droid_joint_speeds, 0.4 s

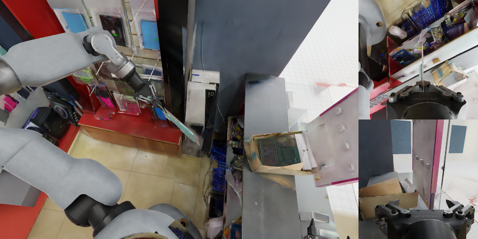R joints -104 59 72 134 42 -32 -22, 423 -345 183, 94 24 -23, 25 -97 1, 102. L joints 52 43 4 -103 102 27 -72, 339 328 281, 17 -68 -71, 97 1 22, 2. Camera 96 19 858, 38 34 -86, 67 -74 0

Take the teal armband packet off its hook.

[0.00, 0.00, 0.00, 0.00, 0.00, 0.00, 0.00, 0.00, -0.20, -0.01, 0.01, -0.11, -0.08, 0.10, -0.10, 1.00]
